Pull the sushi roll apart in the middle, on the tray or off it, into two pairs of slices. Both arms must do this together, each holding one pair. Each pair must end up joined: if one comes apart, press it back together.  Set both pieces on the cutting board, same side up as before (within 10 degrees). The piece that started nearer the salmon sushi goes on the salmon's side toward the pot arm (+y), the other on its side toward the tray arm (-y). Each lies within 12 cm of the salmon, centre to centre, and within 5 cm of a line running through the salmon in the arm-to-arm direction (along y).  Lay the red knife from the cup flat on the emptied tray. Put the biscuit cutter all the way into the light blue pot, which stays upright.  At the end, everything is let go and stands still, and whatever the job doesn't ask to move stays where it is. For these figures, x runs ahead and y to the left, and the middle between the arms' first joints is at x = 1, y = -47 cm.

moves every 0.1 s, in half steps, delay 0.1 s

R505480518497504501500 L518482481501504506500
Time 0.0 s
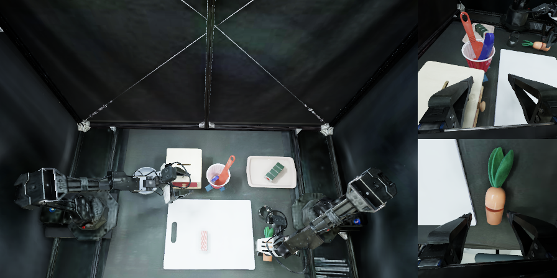C566 R569805263486599499599514493061 L494780324589543515521491403060

R509460533496508499500 L537466462501506510500
R515450553493514500500 L555444450502508511500
R520452564491518499500 L560432446503506509500
R522454568490518501500 L560428451506502509500
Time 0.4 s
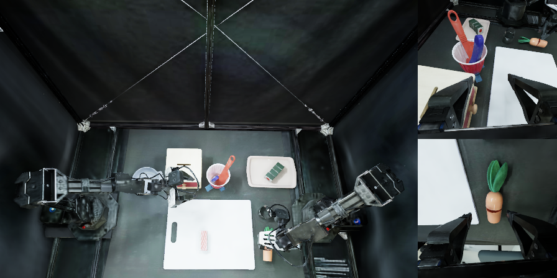C566 R571798271485599496598514486061 L500777317584552512518494402060

R522454568490518501500 L560428451507498507500
R522454568491518499500 L560430451509494508500
R522456568491520499500 L560432451514494507500
R516472544494514498500 L540450469509496504500
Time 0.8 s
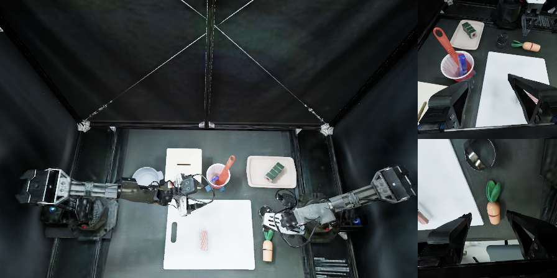C566 R574789283484598492596514476061 L510768308580558516521498402060

R508488517497506498500 L522466488
R503496499 L512476503
L509478504
L509478504
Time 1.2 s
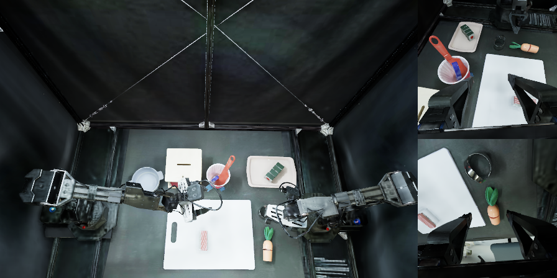C566 R575788285485598492595512472061 L511766305579559517521500402060

L508480503
R497498501 L506484502
R497498501 L503488502
R498498499 L501492503
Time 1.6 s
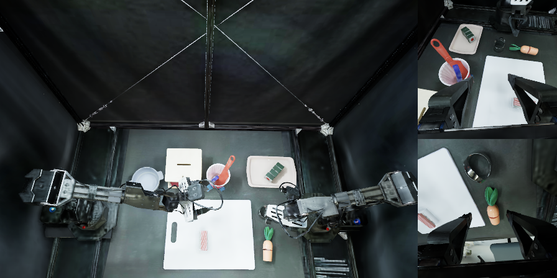C566 R575788285485598492595512473061 L512764306579558517521500402060

L501496503
L501496503
L501496503
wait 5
L500496500
hold
hold
R498500503
R495500511500504500500
R490502525499506497500
R486502539499508494500
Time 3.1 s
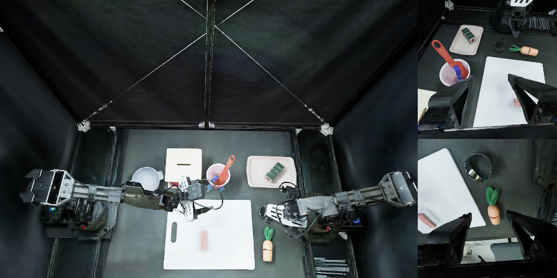C566 R575788287484598491595513472061 L512764306580558518521500402060

R484504552498512492500
R484506564497514491500
R486508575497516491500
R490508587494518491500
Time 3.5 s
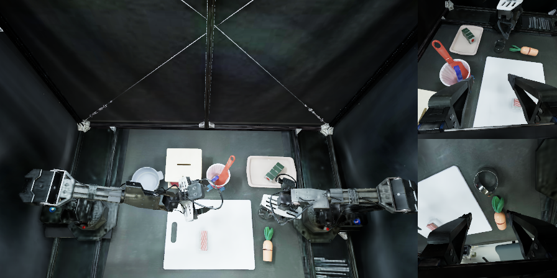C566 R572789298489599492593508465061 L512764306580558518521500402060

R497510594491518492500
R502510600490520493500
R512512604486522496500
R521512605485522497500
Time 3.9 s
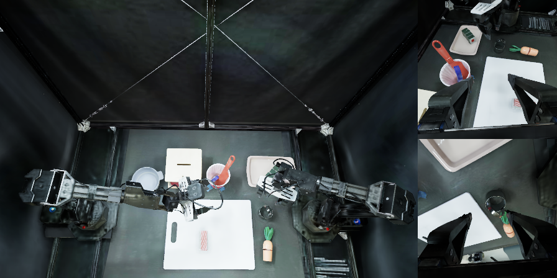C566 R572791315492599487589501455061 L512764306580558518521500402060

R531512608486524500500
R539512603486522503500
R547512599486522507500
R552510591489520509500
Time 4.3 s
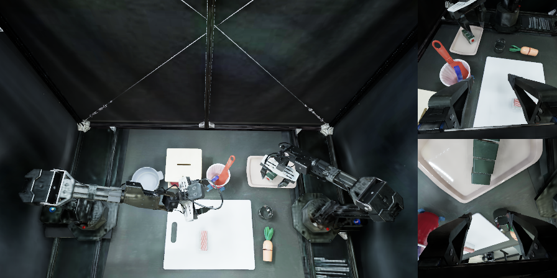C566 R578793335489597480583498444061 L512764306580558518521500402060

R556510581491520511500
R556508571492518509500
R552508559493516510500
R546506546496514509500
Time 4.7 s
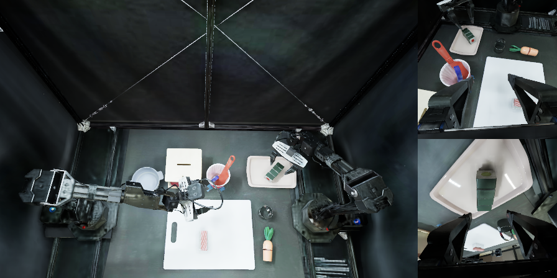C566 R588796348482595477576499435061 L512764306580558518521500402060

R535504533497512508500
R523502520498508506500
R509498511
R501496506
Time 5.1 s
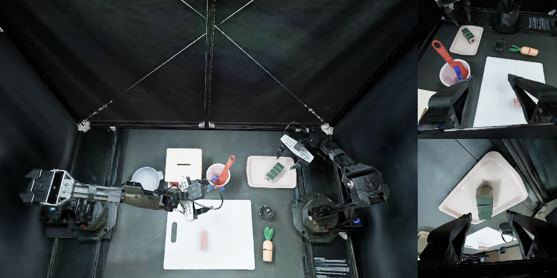C566 R594796353477595477572500431061 L512764306580558518521500402060

hold
hold
hold
hold
hold
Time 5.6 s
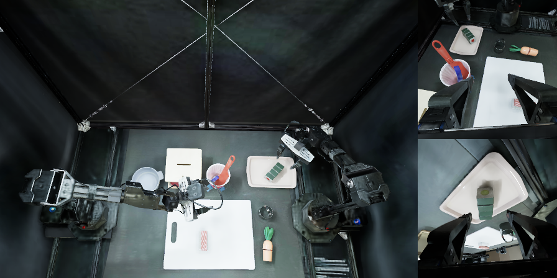C566 R593796353477594476573501431061 L512764306580558518521500402060

R493518496
R474558485
R462596470
R465590462
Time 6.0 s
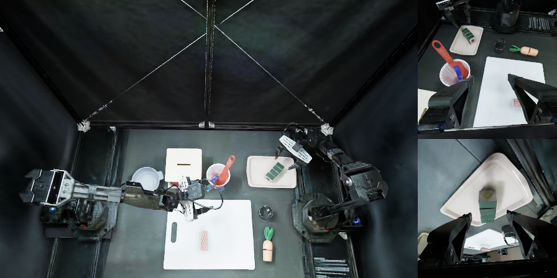C566 R590804352476594478572502431061 L512764306580558518521500402060

R481554471
R495524482
R502510487
R501506488
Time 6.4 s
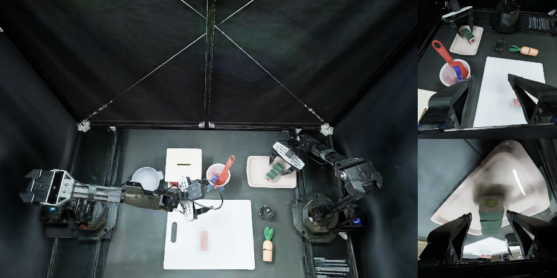C566 R587810350476595478572502431061 L512764306580558518521500402060

R502508487
R502506487
R502504489
R499502494
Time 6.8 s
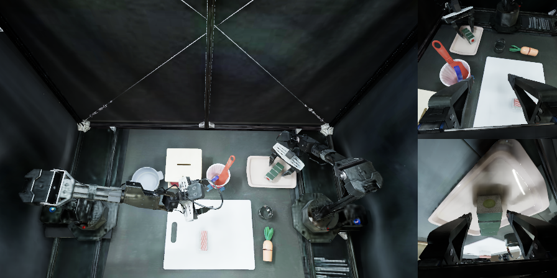C566 R588811349476594477572501431061 L512764306580558518521500402060

hold
hold
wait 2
L506500499
L524502500
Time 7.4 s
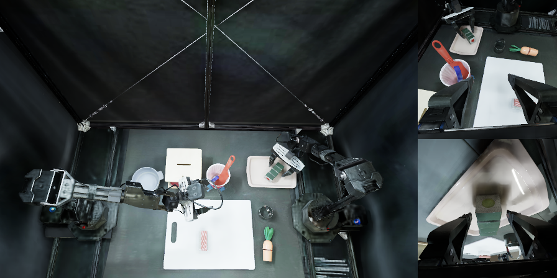C566 R588811348477594477572501431061 L513763306580558518521500402060

L549506499501496503500
L574518497498494506500
L595528494500492507500
L610538490498490506500
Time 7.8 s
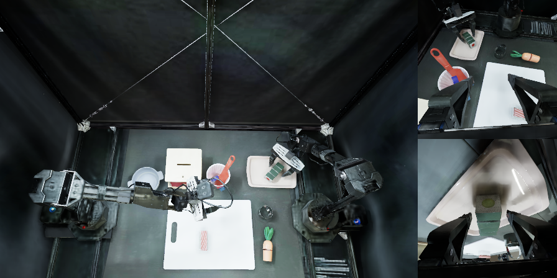C566 R588811348477594477572501431061 L524763307579558521525500403060

L621550485497490508500
L624562480499492509500
L618572478499490509500
L612580477498490506500
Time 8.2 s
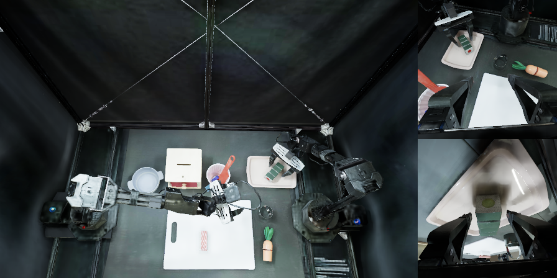C566 R588811348477594477572501431061 L546773306575562525532500405060

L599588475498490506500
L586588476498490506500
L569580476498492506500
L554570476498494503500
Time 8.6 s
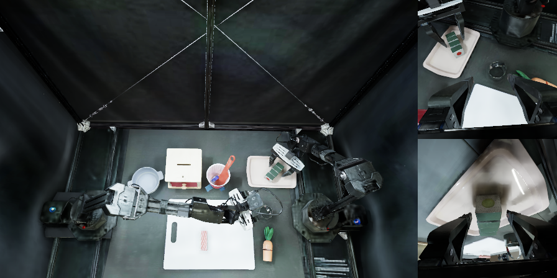C566 R588811348477594477572501431061 L562788303570565529538501407060

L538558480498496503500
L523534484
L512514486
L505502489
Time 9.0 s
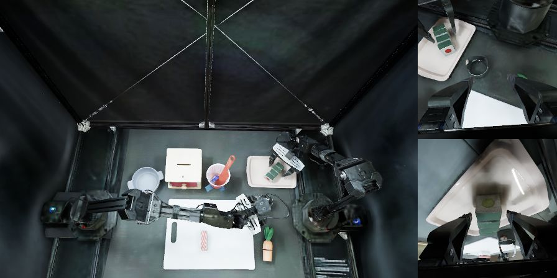C566 R588811348477594477573501431061 L567796302569566530540500408060

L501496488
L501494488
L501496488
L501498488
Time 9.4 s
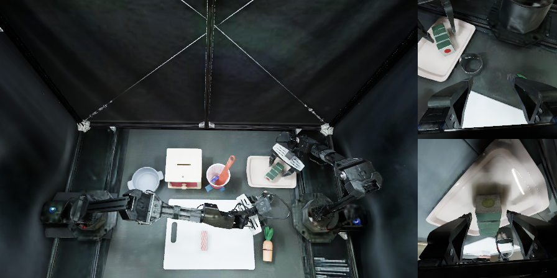C566 R588811348477594477573501431061 L567796302569566530540500408060

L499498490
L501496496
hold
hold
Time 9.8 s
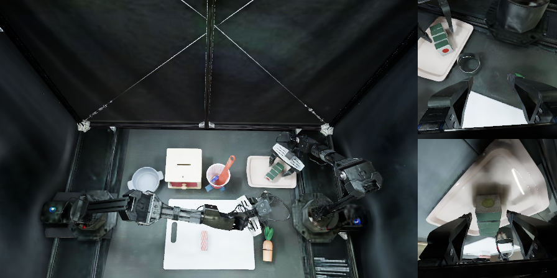C566 R588811348477594477573501431061 L567796300569566530539500408060

hold
L518502534502498497500
L550510598503500492500
L557518630504500491500
L535512613503496492500
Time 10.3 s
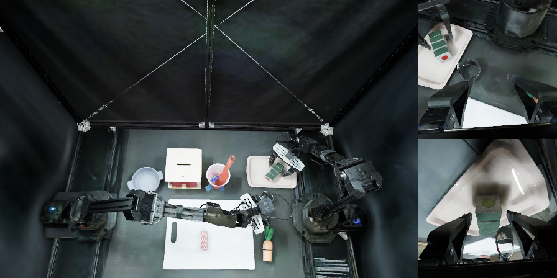C566 R588811348477594477573501431061 L574797309572563529537501407060

L512504561501494496500
L506498506
L506498484
L502502489
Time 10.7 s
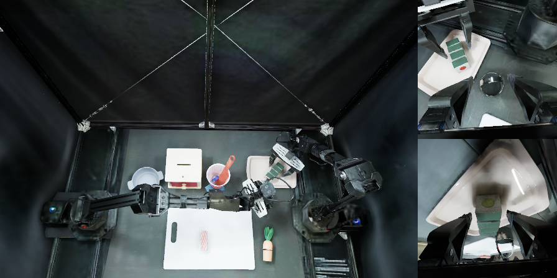C566 R588811348477594477573501431061 L575797318572562532540500408060

hold
hold
hold
hold
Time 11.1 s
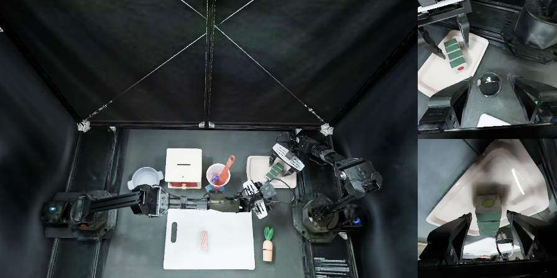C566 R588811348477594477573501431061 L575797317572561531540500408060

hold
L502520501
L505554503
L505566503
L503542502
L502516501
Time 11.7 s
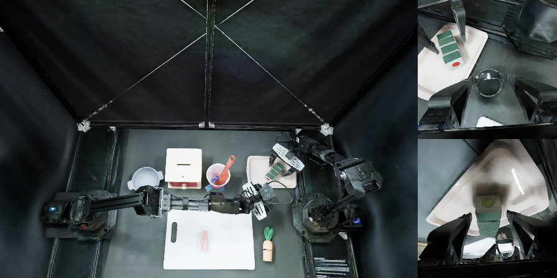C566 R588811348477594477573501431061 L576806317572562531540500408060

hold
hold
hold
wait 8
R499500502500498500460 L499500502499500502480
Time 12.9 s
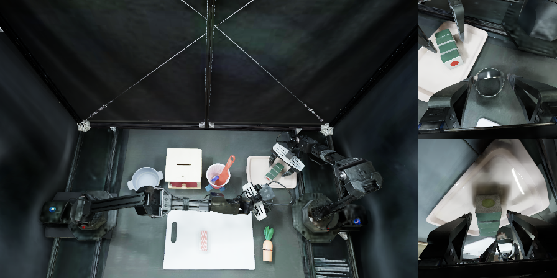C566 R588811348477594477573501431061 L576806317572562531539500408060

R500500500498498499460 L500500500500500500480
R500500500500498500460 L499502497502500501487
R499498502500500500465 L500502500502500501487
R501498503500500500465 L501500498500502500488
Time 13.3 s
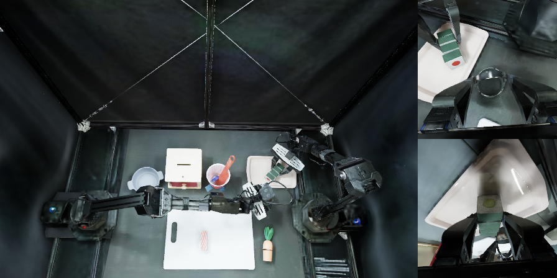C566 R588811348477594476573500431036 L576806318572562532540500408054

R501500503500500500465
R499488502 L497490498
R499476502 L494476494
R499458504 L468456483500506500490
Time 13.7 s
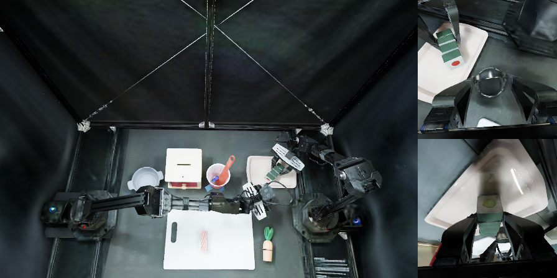C566 R588810348477594475573500432036 L576806317572562531539500408054

R499444504 L442438471500510500490
R492436483 L421418456501516498490
R487430462 L410400444501520496490
R476428431 L403400440501522496490
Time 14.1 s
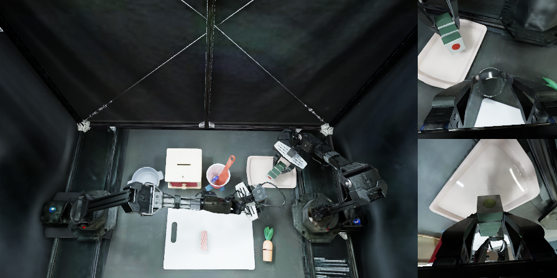C566 R586799346477594476573500431036 L563798312573563526533501405054

R473432407 L399404439501520496490
R470434393 L398412441499520497490
R469436388 L398416441499520497490
R470440393 L401424446499520497490
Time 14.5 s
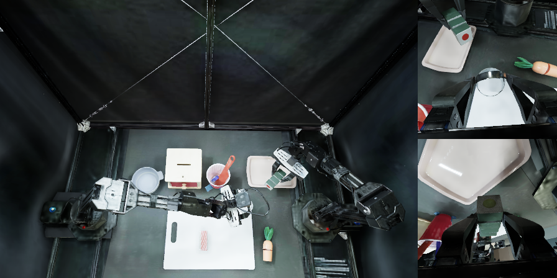C566 R581787329476594477572501431036 L546784303576563517521501402054

R473446400 L408428450499518497490
R482458423 L425446461498514499490
R487468441 L440460467498510499490
R492484468 L466478479498506499490
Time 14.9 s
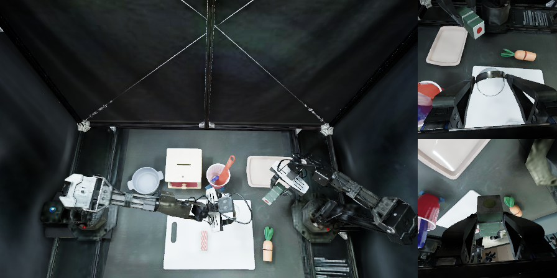C566 R577778314476594476573501432036 L533774296578562511513501401054

R496492488 L481490489
L490496493
R496498502 L494498494
R496498502 L495498497
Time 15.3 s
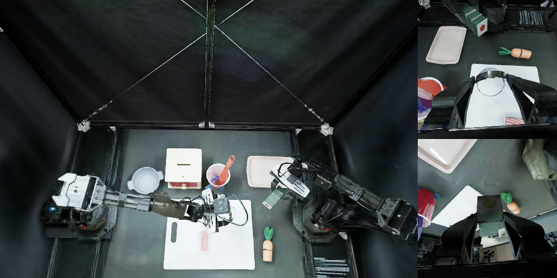C566 R576777312477594475574501432036 L532773295578562510512501401054

R496498502 L494498494
R499498502 L494498494
L498498496
hold
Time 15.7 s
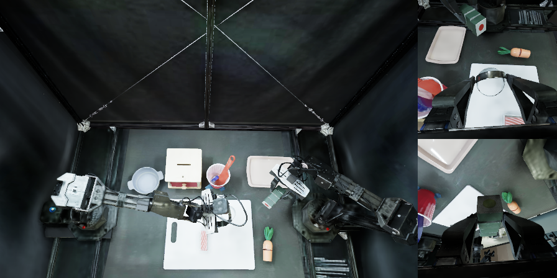C566 R576777312476594475573501432036 L531773295578562509511501401054

hold
hold
L471502504498506511490
L445502504498512521490
L428502510495512521490
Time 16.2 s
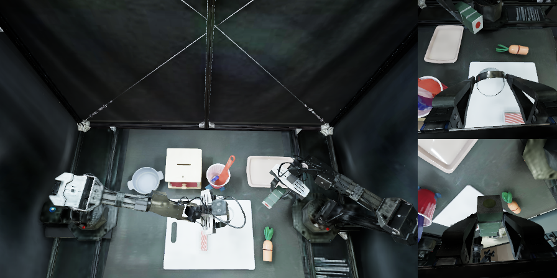C566 R576777312476594476573501432036 L527773293575566505505503400054

L424506516493510517490
L421510517494512513490
L421510517495512511490
L423510518496512509490
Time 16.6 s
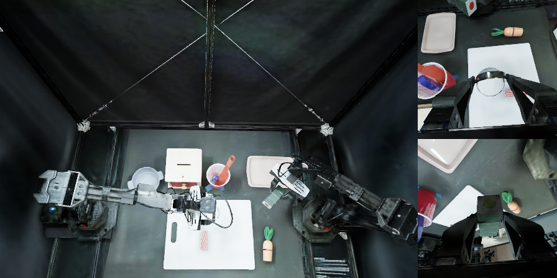C566 R576777312476594475573501432036 L513773295570571498494502400054

L423514518497512508490
L424514519497512505490
L426516517495512504490
L424516519495512504490
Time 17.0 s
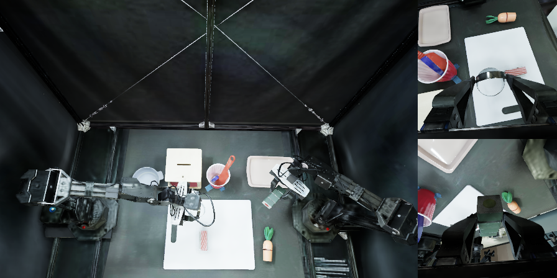C566 R576777312476594475573501432036 L499773298568573491483503402054

L423518521495512504490
L423520521495512504490
L425522522493512503490
L428522521493512503490
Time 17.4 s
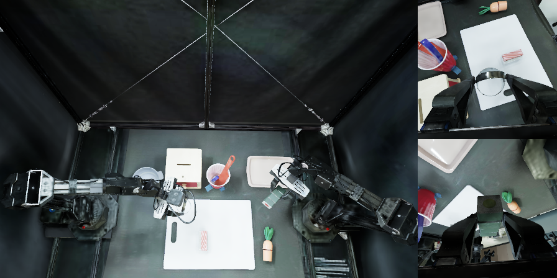C566 R576777312476594475573501432036 L486774301567572484472505404054

L427524523492512504490
L428524524492512502490
L427526526492512502490
L429524527492512502490
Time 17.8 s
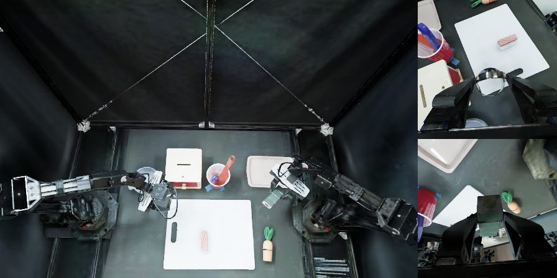C566 R576777312476594475573501432036 L473776306567571477463506407054

L431524528489514502490
L433526532489514502490
L434526533487514501490
L438526535487514501490
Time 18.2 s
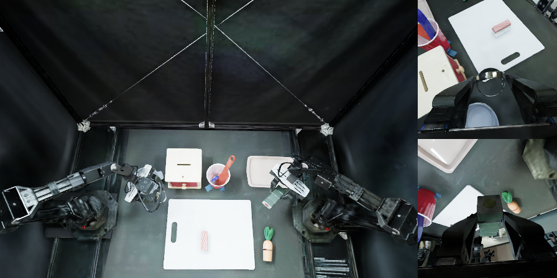C566 R576777312476594475573501432036 L461779312565570470453507412054

L439528536486514500490
L442530540486514500490
L444530544486514500490
L465522527487508501490
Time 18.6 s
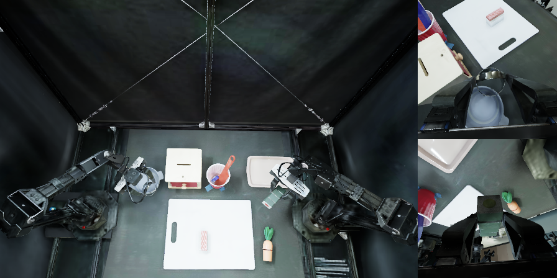C566 R576777312476594475573501432036 L450783319562569463444506418053

L474516531487508501490
L479516532488510499490
L476518539488508499490
L487512527489504498490
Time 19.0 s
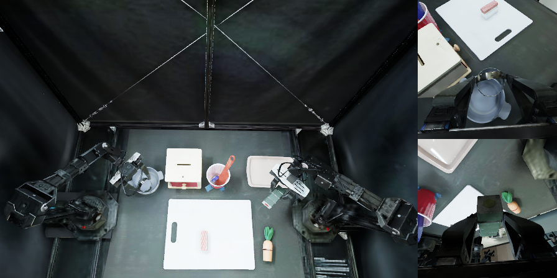C566 R576777312476594475573501432036 L446785324560568457439505421053

L490510522491504499490
L493510522491504499490
L492510523491504499490
L493510522491502499490
